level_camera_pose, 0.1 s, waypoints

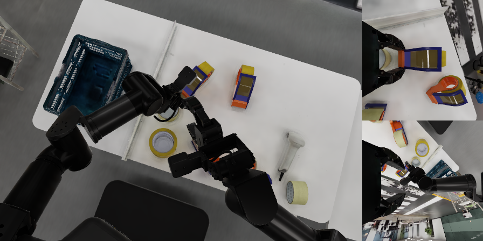R 30 921 199, -38 67 64, -17 -73 66, 80. L 26 1262 339, 31 90 30, 71 -1 -70, 60. Camera 1293, 1 98 19, 100 -1 0
R508730300462567564483427566080 L506816335531590530571499430060

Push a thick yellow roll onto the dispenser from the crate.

R507730300462567563482427566079 L505821335530590531572499431019
